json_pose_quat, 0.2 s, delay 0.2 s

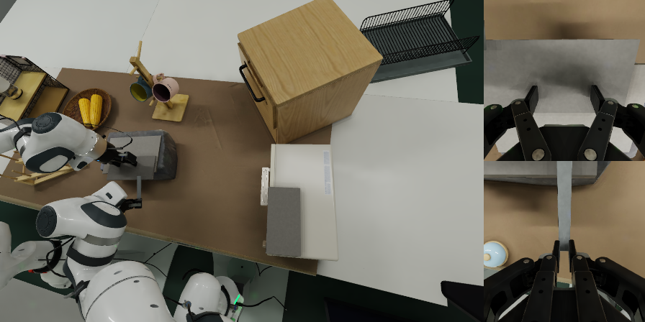R 290 -55 142, 28 6 -96, 19 -98 0, 14. L 427 49 136, 0 0 -100, -18 98 -1, 71. Camera 255 -583 921, 30 20 -93, 20 -97 -15
{"right": {"position": [0.290, -0.055, 0.142], "rotation": [0.016, -0.985, -0.095, -0.145], "gripper": 0.014}, "left": {"position": [0.427, 0.049, 0.136], "rotation": [0.001, -0.089, 0.996, -0.002], "gripper": 0.071}}

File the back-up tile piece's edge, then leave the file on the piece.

{"right": {"position": [0.280, 0.013, 0.137], "rotation": [0.016, -0.981, -0.090, -0.170], "gripper": 0.000}, "left": {"position": [0.427, 0.049, 0.133], "rotation": [0.000, -0.090, 0.996, 0.000], "gripper": 0.070}}
